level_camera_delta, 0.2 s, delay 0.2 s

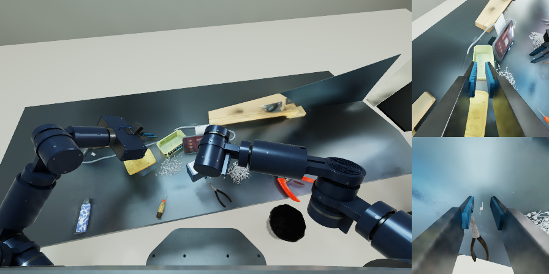R 10 705 285, -5 100 7, 86 1 51, 26. L -193 591 379, 54 71 46, 65 0 -76, 13. Base. Head 0 57. Camera 720, 0 84 54, 100 0 0

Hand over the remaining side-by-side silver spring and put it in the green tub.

R500500500500500500485 L500500500500500500499 B500500500
